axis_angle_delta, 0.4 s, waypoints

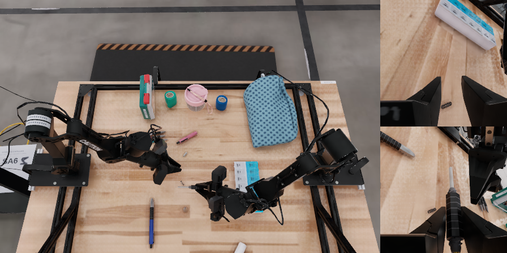R -86 -14 90, 36 86 -38, 74 -2 67, 13. L -10 62 72, -15 -87 -47, -82 -16 55, 18. Camera -305 5 1044, 43 1 -90, 0 -100 -1

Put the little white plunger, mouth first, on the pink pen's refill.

right position: 0.0 0.0 0.0; rotation: -0.84 -0.51 -0.18 0.1; gripper: 0.0
left position: 5.8 -0.6 -3.5; rotation: 0.30 -0.57 0.77 27.1; gripper: 1.8
